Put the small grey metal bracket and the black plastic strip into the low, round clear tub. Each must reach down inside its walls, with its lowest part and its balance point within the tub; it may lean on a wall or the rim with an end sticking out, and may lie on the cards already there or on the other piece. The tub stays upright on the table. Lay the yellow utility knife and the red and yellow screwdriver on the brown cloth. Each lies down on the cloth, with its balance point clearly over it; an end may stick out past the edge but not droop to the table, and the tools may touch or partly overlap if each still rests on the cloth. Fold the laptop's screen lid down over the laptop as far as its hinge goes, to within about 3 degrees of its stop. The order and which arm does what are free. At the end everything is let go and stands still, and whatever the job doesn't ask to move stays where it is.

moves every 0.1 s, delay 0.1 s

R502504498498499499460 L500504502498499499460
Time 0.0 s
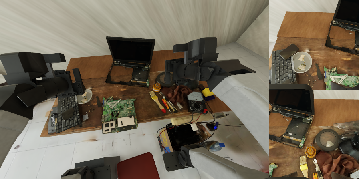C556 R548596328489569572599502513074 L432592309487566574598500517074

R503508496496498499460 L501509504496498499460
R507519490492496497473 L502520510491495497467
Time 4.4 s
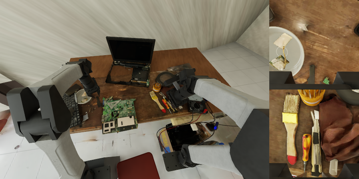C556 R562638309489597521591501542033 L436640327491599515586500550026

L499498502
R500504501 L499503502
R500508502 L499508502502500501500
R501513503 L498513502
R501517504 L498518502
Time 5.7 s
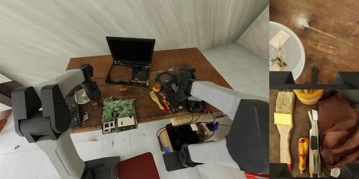C556 R562645311489597522591501542033 L435647325490598514586502551026

R500506501 L499507507504500500500
R500505500 L499506507503500500500
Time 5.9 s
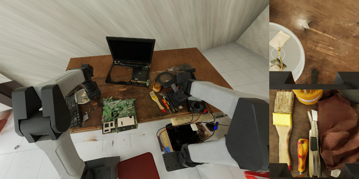C556 R562646311489597522591500542033 L435647326489598515586501551026

R500505499 L499506506503500500500
R500505499 L499506506
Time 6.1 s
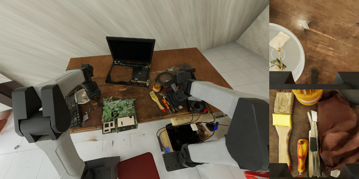C556 R562646311489597522591500542033 L435647326489598516586501551026

R500505499 L499506504
R500503499 L500504503
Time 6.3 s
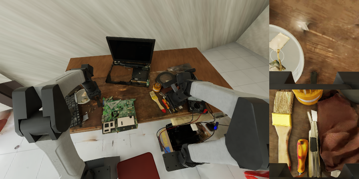C556 R562646311489597522591500542033 L435648326489598517586501551026

L500504503
L500504503
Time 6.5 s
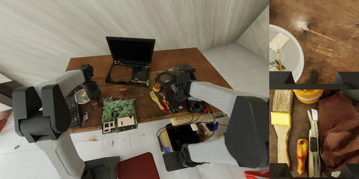C556 R562647311489597521591501542033 L435648326489598517586501551026

L500504503
L500504503
L499504503
L499504503
L500504503
L500504503
L500504503
R500500500500500500467 L500504503501500500474
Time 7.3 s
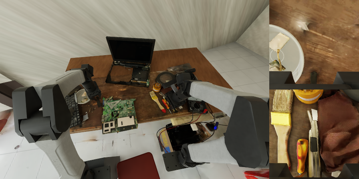C556 R562647311489597521591501542033 L435648326489598517586501551026

R500500500500500500467 L500504502501500500474
R500500500500500500477 L499501501501500500487
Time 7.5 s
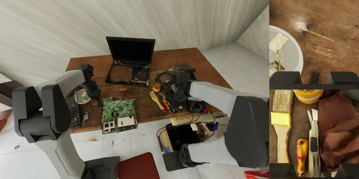C556 R562647311489597521591501542024 L435648327489598517586500551012

R500500500500500500477 L499501501500500500490
R500499500500500500477 L499500501500500500490
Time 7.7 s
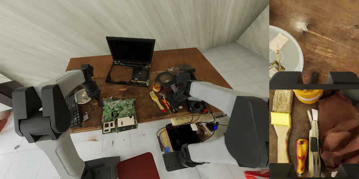C556 R562647311489597521591501542023 L435648327489598517586500551011

R500497500 L499499501500500500490
R501490500500502500490 L498492502
R502482501500503500490 L498485504501502500490
R502470502500509500490 L495470505501507500490
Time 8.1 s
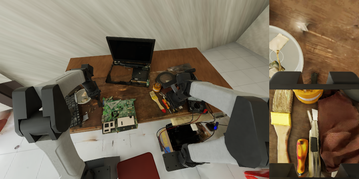C556 R562647311489597521591501542023 L435648327489598517586500551011

R503457504500514501490 L492455507501512501490
R503449508502521500490 L484447508501518501490
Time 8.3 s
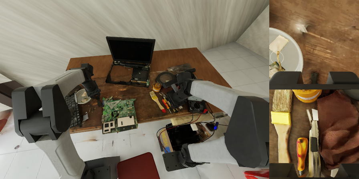C556 R563645311489598520592502540023 L435645329489598519587500549011

R503446508502526500490 L478448503499523501490
R504454509501528500490 L468464497496525500490
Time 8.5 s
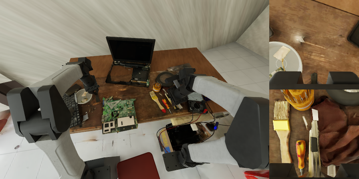C556 R563639313490597522595503532023 L433638333489596525591500542011

R506464510500529499490 L461479494494526500490
R507475507499524499490 L469492491492522499490
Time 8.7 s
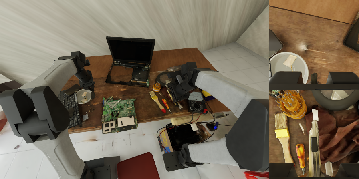C556 R563633316492597524598503521023 L427632336489595529595501532011

R507490511498522499490 L474505490492520498490
R508501513497520499490 L481508492493518497490
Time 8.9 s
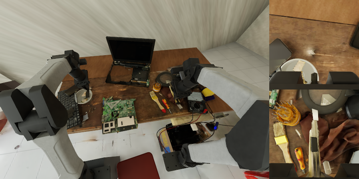C556 R563629318494596527599503511023 L420632337490595528597503524011

R508506515497518499490 L484507495495516497490
R507506515499515498490 L488506497497513497490
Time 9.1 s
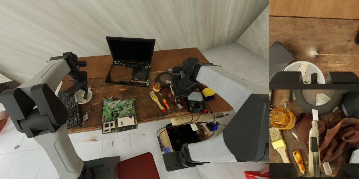C556 R564631319496597524600504503023 L417636337492596526599503517011

R506504516502511498490 L493505496498509498490
R505502517504509497490 L496504498499507498490
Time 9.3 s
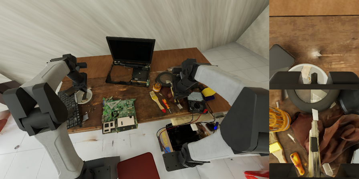C556 R565634320497598521600504497023 L414638336494597525599503512011

R505502518504507497490 L498505499500505498490
R505502516504506497490 L498508499499504497490
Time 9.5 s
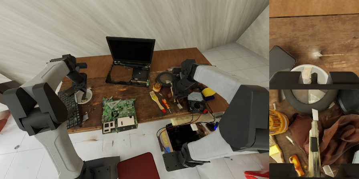C556 R565635321498598521600504495023 L414638337494597525599504510011

R505502514503506498490 L498509497499503497490
R505501513504505498490 L498508497499503497490
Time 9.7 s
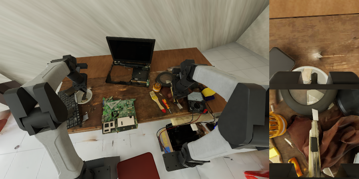C556 R565636322498598521600503493023 L414640337494597525600504508011

R505503511504504498490 L499507496499502497490
R504504510503504498490 L499506497499502497490
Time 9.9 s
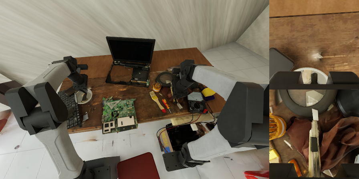C556 R565637323498598522600503493023 L414642337495597525600503508011

R504504507502504498490 L499504497499502497490
R503503504501504498490 L499503496499502497490
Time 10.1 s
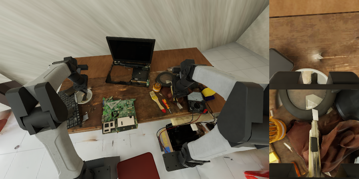C556 R565637324498597524600503493023 L413642337495597525600503508011

R503502502500504498490 L500501496499502497490
R503501501500504498490 L500500496499502497490
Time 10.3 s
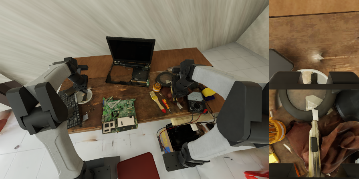C556 R565638325498597524600504492023 L413643337495597525600503508011

R503501501500503498490 L500499496499502498490
R503501501500503498490 L500499496499502498490
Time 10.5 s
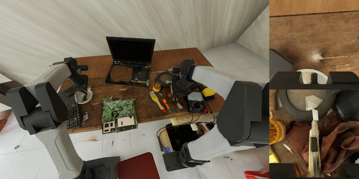C556 R565638325499597524600503492023 L413643337495597525600503508011

R503501501500503498490 L500499496
R502501500 L500499497
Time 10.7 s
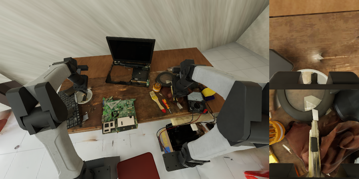C556 R566638325500597524600503491023 L413643337496597526600502507011

L500499497
L501499497
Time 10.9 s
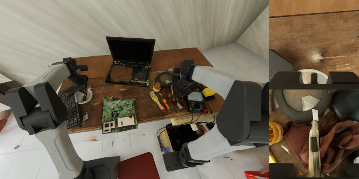C556 R566638325501597524599502489023 L413643337497597526600502506011

L502499497
L501499497
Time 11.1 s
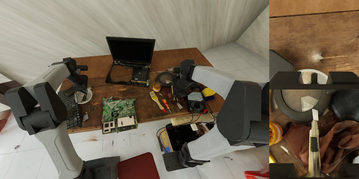C556 R566638325501597524599501489023 L413643337497597526600501506011

L501499497
L501498497
L501498498
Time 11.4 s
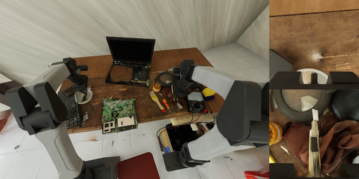C556 R566638325501597524599501489023 L413643337497597525600501506011

hold
hold
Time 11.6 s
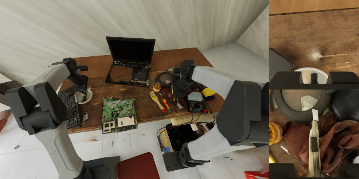C556 R566638325501597524599501489023 L413643336497597524600501506011

L500498502
L500498502
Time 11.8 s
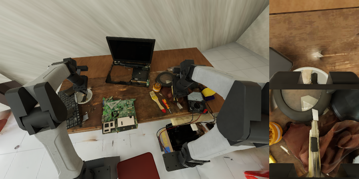C556 R566638325501597524599501489023 L413643336498597524600501506011

L499498502
R499500500500500500514 L500498502501500500530
R499500501500500500508 L500498502501500500530
R500500500500500500508 L500497502501500500527
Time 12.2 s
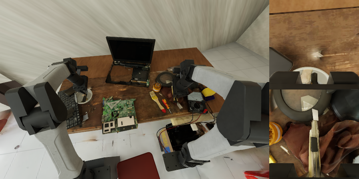C556 R566638325501597524599501489030 L413643336498597524600501506024

R500500500500500500495 L500496502501500500505
R500497500 L503488503
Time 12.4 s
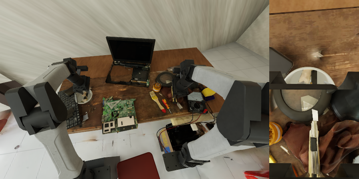C556 R566638325501597524599501489029 L413643336498597524600501506041

R500493500 L506481502
R499485499500499500500 L509475498499504501500
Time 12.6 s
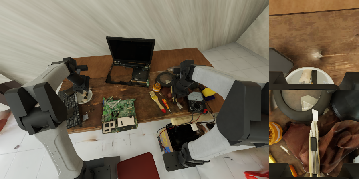C556 R566638325501597524599501489031 L413642336497597525600501506039

R498477499500498500500 L512472492497507501500
R493473496500494500500 L515475483494513503500
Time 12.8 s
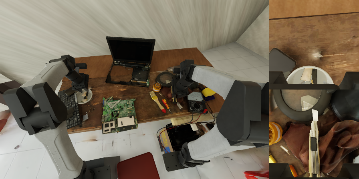C556 R566638325501597523599501489031 L413639337497597525600501505039

R490471494500490500500 L515478477492519504500
R484475489500484500500 L514478472491523506500
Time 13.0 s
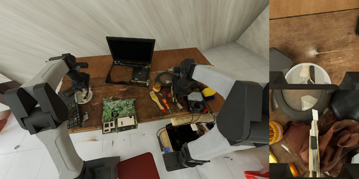C556 R566636324501597522599501490031 L416637335499598522600501499039

R479478486500480500500 L511475469492525507500
R477480486501478500500 L508474468493526508500
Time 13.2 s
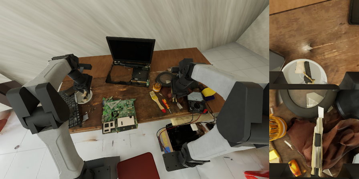C556 R564635323501598521600500496031 L418636332500599516599502488039

R477483483500477501500 L507476465493526509500
R477490480499477501500 L506482465492527509500
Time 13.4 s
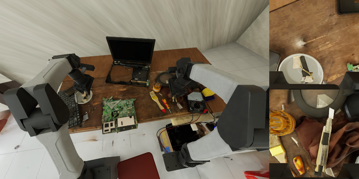C556 R561633322499597522600499505031 L420634328500599513597503476039

R478495478498477501500 L505487465491527509500
R481502480498480502500 L505491466492527509500
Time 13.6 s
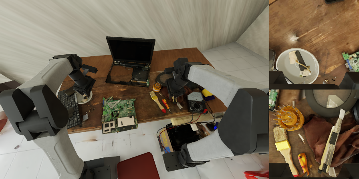C556 R558633321498598522599499515031 L421632324499600509593504464039

R484507484499484502500 L504493467492527509500
R489508490500489502500 L503493468493527509500
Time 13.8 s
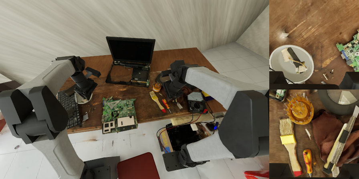C556 R556635317497598518597499524031 L423633319497600503587504452039

R492506498503492503500 L503492471494527509500
R493500505505494503500 L503493472494528509500
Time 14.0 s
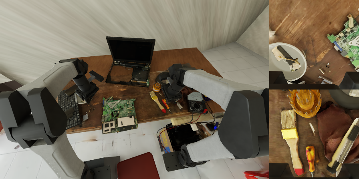C556 R555638314496599515596499527031 L424633314495600499580503441039

R493496507505495503500 L502494473495528509500
R493494506504496503500 L502496474495527508500
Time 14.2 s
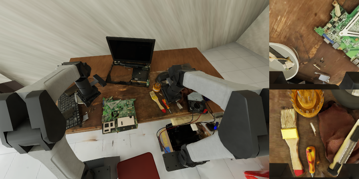C556 R555639315496599516596499528031 L426633309492600494572501430039

R494493504503496503500 L500497477497526508500
R494493503503496503500 L498496488500519507500
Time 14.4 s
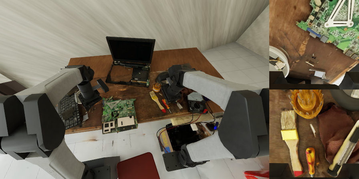C556 R555639315496599517596499529031 L427634303490599490562498422039

R494493503503496503500 L496500494502515506500
R494494503503497503500 L495503500504511505500
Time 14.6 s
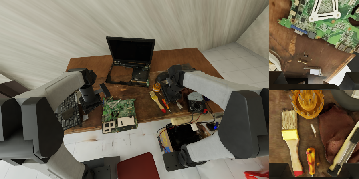C556 R555639315495598517596500529031 L428635300487598487555496416039

R496494502503497502500 L496505499504510505500
R497494502502498501500 L497504500505509504500
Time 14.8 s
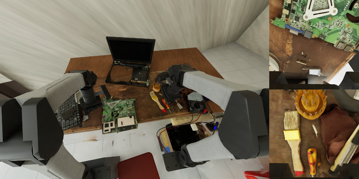C556 R554639315493598517595501531031 L427636299486598486551495414039

R499496501 L498500504506507504500
L497499506507505504500
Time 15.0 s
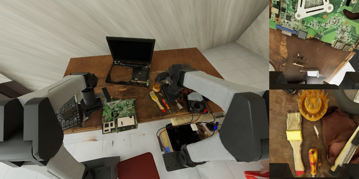C556 R553638316492598519595501532031 L427638297485598485548494412039

L496500507507504504500
L496503505507503503500
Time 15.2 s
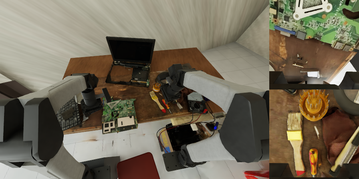C556 R553638316492598519595501532031 L427638298484598485547494412039

L496504504506503503500
L497501504506503503500
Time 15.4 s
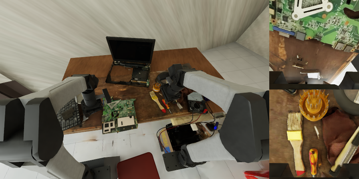C556 R553638316492598519595501532031 L427640297484598486546494411039

L497498505507502503500
L497497506507502503500
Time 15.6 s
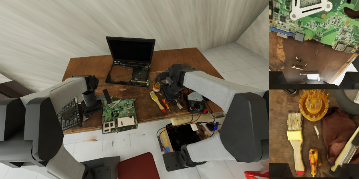C556 R553638316492598519595501532031 L427640297484598486546495411039

L497496505506502503500
L497495505506502503500
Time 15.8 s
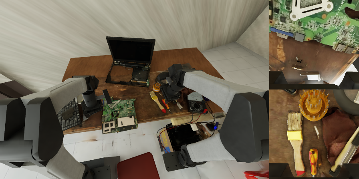C556 R553638316492598519595501532031 L427641297484598486545495411039

L497495505506502503500
L498495504505502502500
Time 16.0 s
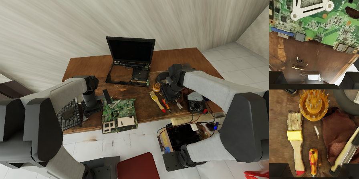C556 R553638316492598519595501532031 L427641298483598487545496411039

L499497504504501502500
L500499503
